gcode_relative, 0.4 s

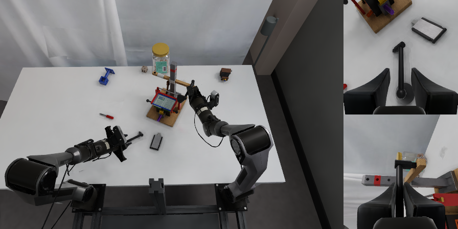R 431 -133 188, 93 35 -12, -7 -14 -99, 11. L 234 158 64, 51 -47 -72, -83 -47 -28, 34. Camera -142 -38 951, 50 -1 -87, -1 -100 1

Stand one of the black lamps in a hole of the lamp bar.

T1 G91 G1 X-0.5 Y-0.1 Z-9.1 A-0.1 B-0.8 C-0.2 S0.0
T2 G91 G1 X0.0 Y0.0 Z0.0 A0.0 B0.0 C0.0 S34.0
